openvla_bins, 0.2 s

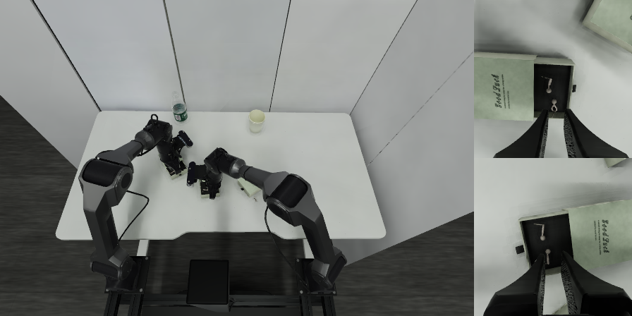R -94 98 967, -16 42 89, 0 -91 42, 16. L -249 29 995, -3 54 84, 55 71 -44, 16. Camera 941, 3 -52 -85

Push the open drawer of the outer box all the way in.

128 129 129 128 128 128 42 128 128 128 128 128 128 40
